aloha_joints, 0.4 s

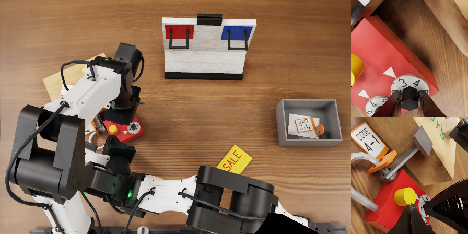R joints 75 125 70 10 48 -21, 250 192 70, 84 25 -47, 54 -40 74, 0. L joints -16 110 71 -52 0 -90, 324 156 48, 0 0 -100, 96 -27 0, 13. Camera 12 24 910, 33 0 -94, -2 -100 -1
[-0.285, 1.922, 1.238, -0.900, -0.007, -1.579, 0.15, 1.306, 2.177, 1.215, 0.168, 0.843, -0.359, 0.00]

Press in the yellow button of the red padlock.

[-0.287, 1.920, 1.252, -0.910, -0.017, -1.134, 0.07, 1.305, 2.271, 1.370, 0.050, 1.008, -0.314, 0.00]
